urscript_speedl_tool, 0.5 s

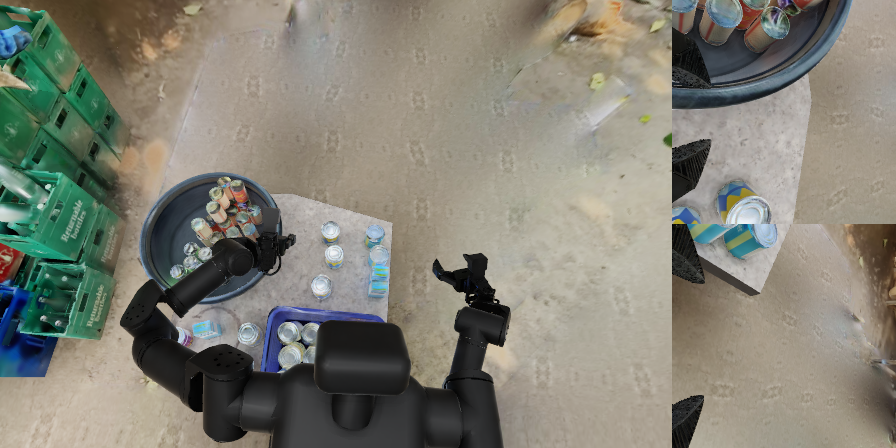R 408 1194 391, -15 60 78, 98 1 18, 95. L -173 1194 461, 7 83 56, 99 0 -11, 48. Camera 1378, 1 92 39, 100 -2 0

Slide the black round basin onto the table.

speedl(in_tool([0.000, 0.000, 0.000, 0.00, 0.00, 0.00]), a=5) # right
rq_move(0) # right
speedl(in_tool([-0.007, -0.021, -0.012, -0.01, 0.02, 0.01]), a=5) # left
rq_move(125) # left
